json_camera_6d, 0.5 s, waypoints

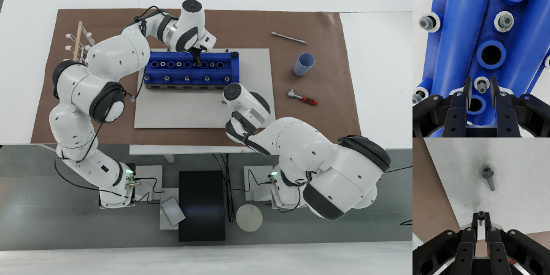R 226 -96 1187, 39 20 90, 7 -98 19, 12. L -49 -361 1193, -1 30 96, 29 92 -28, 27. Camera 1149, 0 -29 -96
{"right": {"position": [0.226, -0.096, 1.187], "rotation": [-0.919, 0.013, 0.394, 0.067, -0.980, 0.189], "gripper": 0.012}, "left": {"position": [-0.049, -0.361, 1.193], "rotation": [0.958, -0.272, 0.093, 0.287, 0.916, -0.281], "gripper": 0.027}}

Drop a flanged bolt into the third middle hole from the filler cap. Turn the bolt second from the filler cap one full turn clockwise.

{"right": {"position": [0.227, -0.096, 1.188], "rotation": [-0.916, 0.012, 0.401, 0.068, -0.980, 0.185], "gripper": 0.000}, "left": {"position": [-0.051, -0.359, 1.189], "rotation": [0.954, -0.286, 0.092, 0.301, 0.914, -0.272], "gripper": 0.027}}
